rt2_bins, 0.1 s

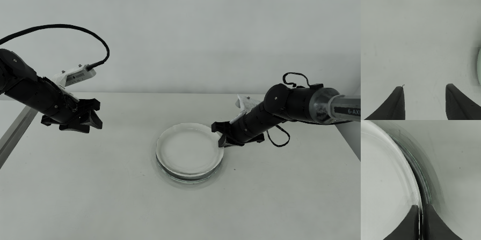R 402 -95 54, 27 37 -89, 7 -93 -36, 2. L 396 242 125, 30 -37 -88, -3 -92 38, 30. Camera 9 33 523, 72 -2 -70, 0 -100 2

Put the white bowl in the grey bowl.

0 128 128 127 128 128 128 255 128 128 128 128 128 128 165
